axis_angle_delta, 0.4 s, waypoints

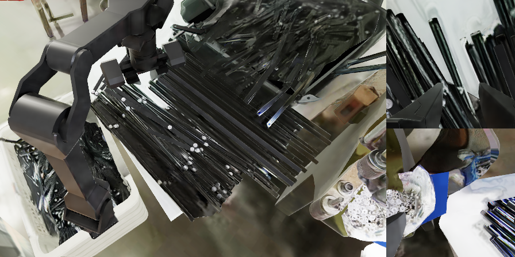R 354 -226 276, 75 1 -66, 1 -100 -1, 86. L 274 427 97, -1 15 -99, 97 -24 -4, 29. Camera 98 11 713, 27 34 -90, 79 -61 0

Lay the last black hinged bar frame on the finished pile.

right position: 0.0 0.0 0.0; rotation: -0.15 -0.98 0.10 0.1
left position: 1.4 8.2 -1.4; rotation: -0.02 -0.17 -0.98 29.1; gripper: 2.8
